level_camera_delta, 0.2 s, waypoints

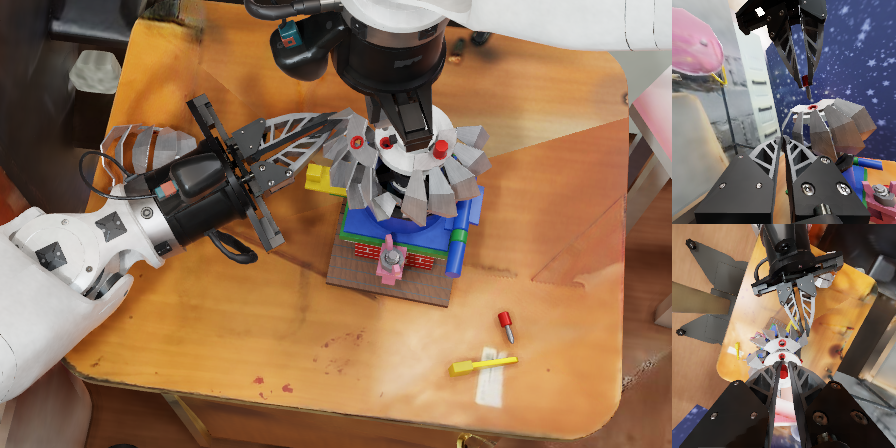R 41 650 372, -2 100 3, -26 -4 96, 11. L -10 728 402, 88 -11 45, 47 25 -85, 1. Camera 924, 0 92 39, 100 0 0

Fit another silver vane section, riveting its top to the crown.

R500500500500500500489 L501502501500500500499
